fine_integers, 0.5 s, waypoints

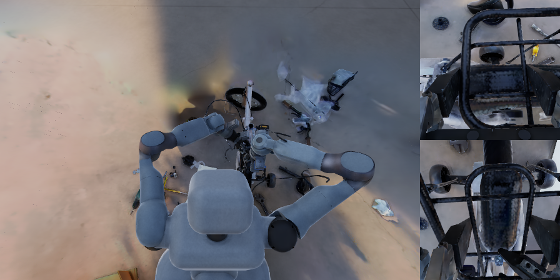R 411 -209 411, 17 -1 -99, 6 100 0, 60. L 502 -210 397, -14 -70 -70, -99 6 14, 67. Camera -134 27 1565, 51 0 -86, 0 -100 1
41137,-20858,41144,854,29719,-132,6034,50246,-20980,39652,17090,-17081,5639,6663

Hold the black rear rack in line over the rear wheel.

41256,-20854,41166,858,29723,-122,1944,50287,-20940,39654,17077,-17144,5544,8218
